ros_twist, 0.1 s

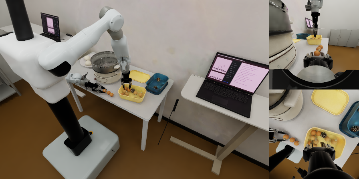R 463 -261 81, 1 0 -100, 53 -85 1, 44. L 371 -64 21, 33 -89 -31, -94 -35 0, 44. Camera -252 -836 913, 61 42 -68, 57 -82 0

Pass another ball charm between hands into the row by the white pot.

right_twist: {linear: {x: 0.010, y: 0.003, z: -0.104}, angular: {x: 0.01, y: -0.01, z: -0.03}}
right_gripper: {position: 0.045}
left_twist: {linear: {x: 0.000, y: 0.000, z: 0.000}, angular: {x: 0.00, y: 0.00, z: 0.00}}
left_gripper: {position: 0.059}
